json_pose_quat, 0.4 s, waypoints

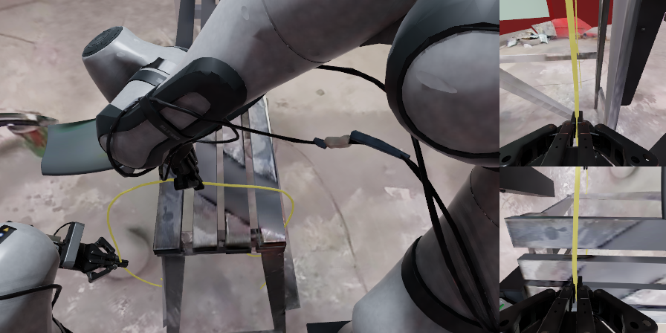R 325 43 985, -2 -30 -95, 100 0 -2, 6. L 330 291 600, -1 -88 -48, -100 3 -4, 6. Camera -128 -18 1605, 62 -7 -78, -7 -100 3
{"right": {"position": [0.325, 0.043, 0.985], "rotation": [0.099, 0.698, 0.700, -0.113], "gripper": 0.006}, "left": {"position": [0.330, 0.291, 0.600], "rotation": [0.356, 0.591, -0.623, 0.367], "gripper": 0.006}}

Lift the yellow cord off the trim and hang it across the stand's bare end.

{"right": {"position": [0.328, 0.048, 0.983], "rotation": [0.122, 0.697, 0.695, -0.122], "gripper": 0.000}, "left": {"position": [0.330, 0.264, 0.554], "rotation": [0.369, 0.603, -0.605, 0.366], "gripper": 0.000}}
